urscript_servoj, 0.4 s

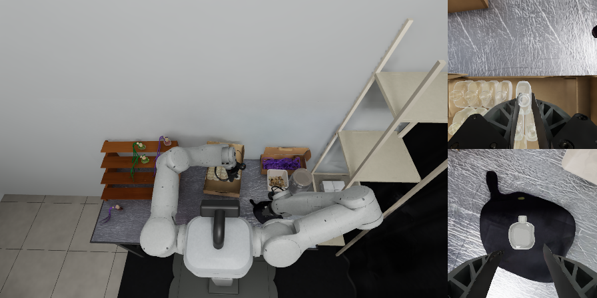R joints 53 -29 -98 -138 110 19 -29, 239 -248 78, 19 8 -98, 40 -92 0, 51. L joints -6 -87 44 -70 -71 25 -31, 447 -69 61, 2 -26 -97, -99 11 -5, 15. Camera -170 -35 1308, 54 3 -84, 3 -100 -2
servoj([0.9172, -0.4979, -1.7085, -2.4083, 1.9186, 0.3309, -0.5010]) # right
rq_move(98) # right
servoj([-0.1019, -1.5235, 0.7649, -1.2227, -1.2403, 0.4377, -0.5494]) # left
rq_move(209) # left

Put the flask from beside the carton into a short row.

rq_move(94) # right
servoj([-0.0783, -1.5368, 0.7725, -1.1927, -1.2324, 0.4258, -0.5524]) # left
rq_move(255) # left
